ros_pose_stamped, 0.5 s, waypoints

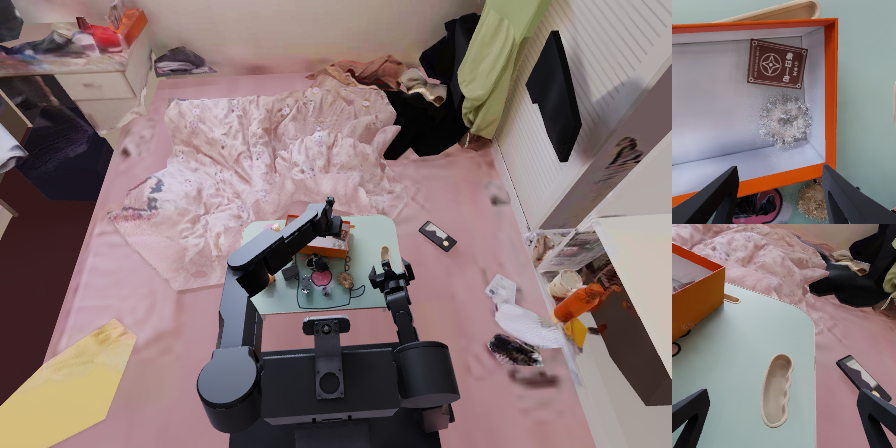R 442 -222 101, 94 1 -34, 12 -95 29, 99. L 572 -34 107, 5 -25 -97, -26 -94 23, 53. Camera -150 -9 1304, 54 -3 -84, -7 -100 -1
right_pose: {position: {x: 0.4422, y: -0.2224, z: 0.1012}, orientation: {x: 0.807, y: 0.135, z: 0.569, w: 0.086}}
right_gripper: {position: 0.0990}
left_pose: {position: {x: 0.5719, y: -0.0344, z: 0.1073}, orientation: {x: 0.983, y: -0.128, z: 0.041, w: 0.122}}
left_gripper: {position: 0.0528}

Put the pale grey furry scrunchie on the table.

left_pose: {position: {x: 0.5768, y: -0.0604, z: 0.0263}, orientation: {x: 0.987, y: -0.111, z: 0.036, w: 0.113}}
left_gripper: {position: 0.0536}
